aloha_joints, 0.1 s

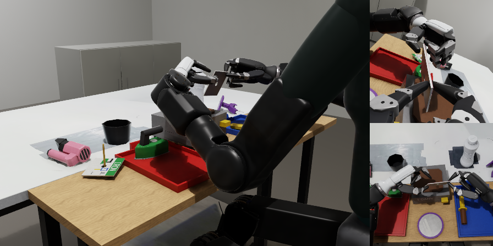R joints -28 -27 22 -7 4 0 15, 445 -42 192, 13 98 -15, 90 -5 44, 1, tips 20 80 202, 16 106 199, 3 69 135, -20 76 137, -43 84 138. L joints -34 11 3 1 6 -5 -49, 437 26 200, -25 -96 -13, 89 -28 37, 28, tips 6 89 184, 10 138 181, 20 97 133, 42 104 129, 65 111 125. Camera -164 746 349, 67 -68 -29, -72 -70 0
[-0.586, 0.186, 0.048, 0.012, 0.104, -0.096, -0.848, 0.32, 0.006, 0.089, 0.184, 0.010, 0.138, 0.181, 0.020, 0.097, 0.133, 0.042, 0.104, 0.129, 0.065, 0.111, 0.125, -0.493, -0.472, 0.387, -0.121, 0.075, 0.001, 0.261, 0.01, 0.020, 0.080, 0.202, 0.016, 0.106, 0.199, 0.003, 0.069, 0.135, -0.020, 0.076, 0.137, -0.043, 0.084, 0.138]

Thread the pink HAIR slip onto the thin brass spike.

[-0.576, 0.169, 0.040, -0.004, 0.127, -0.080, -0.833, 0.38, 0.006, 0.090, 0.184, 0.010, 0.137, 0.181, 0.020, 0.097, 0.133, 0.042, 0.104, 0.129, 0.065, 0.111, 0.125, -0.493, -0.472, 0.387, -0.121, 0.075, 0.001, 0.261, 0.00, 0.020, 0.080, 0.202, 0.016, 0.106, 0.199, 0.003, 0.069, 0.135, -0.020, 0.076, 0.137, -0.043, 0.084, 0.138]
